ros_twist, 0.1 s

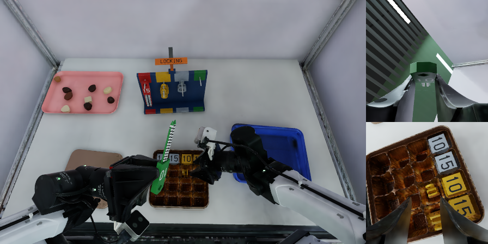R 231 -54 109, 20 88 -43, 94 -30 -18, 33. L 130 21 379, -21 -91 35, 61 -41 -68, 26. Camera 27 -23 737, 49 1 -87, 1 -100 0

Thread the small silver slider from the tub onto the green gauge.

right_twist: {linear: {x: -0.005, y: -0.060, z: 0.001}, angular: {x: -0.01, y: 0.36, z: -0.57}}
right_gripper: {position: 0.032}
left_twist: {linear: {x: 0.000, y: 0.000, z: 0.000}, angular: {x: 0.00, y: 0.00, z: 0.00}}
left_gripper: {position: 0.000}
